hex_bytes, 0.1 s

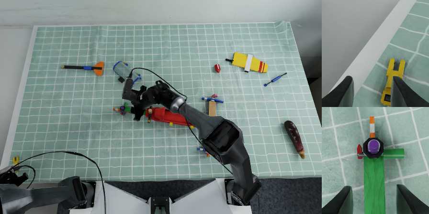R -114 847 321, -49 87 9, 16 -1 99, 37. L -594 871 58, -50 54 68, 85 14 51, 32. Camera 928, 0 93 36, 100 0 0

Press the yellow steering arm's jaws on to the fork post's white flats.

800800800800800800A0D7D38067FD7E681C80BB06
